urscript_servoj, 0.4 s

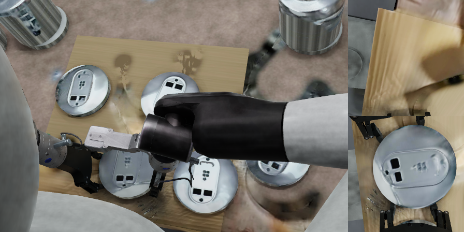R joints 65 27 -104 -106 68 57 -9, 264 26 19, 4 27 -96, 99 -13 1, 64. L joints -80 57 126 -118 126 -37 2, 257 165 21, 7 -27 -96, 97 24 1, 62. Camera 31 -196 869, 39 22 -89, 15 -97 -18
servoj([1.1316, 0.4660, -1.8112, -1.8486, 1.1854, 0.9934, -0.1648]) # right
rq_move(19) # right
servoj([-1.3999, 1.0004, 2.2075, -2.0641, 2.1913, -0.6475, 0.0281]) # left
rq_move(28) # left

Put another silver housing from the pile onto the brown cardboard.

servoj([1.1144, 0.4514, -1.8098, -1.8487, 1.1838, 0.9760, -0.1802]) # right
rq_move(32) # right
servoj([-1.3865, 1.0005, 2.2149, -2.0665, 2.2032, -0.6239, 0.0226]) # left
rq_move(38) # left
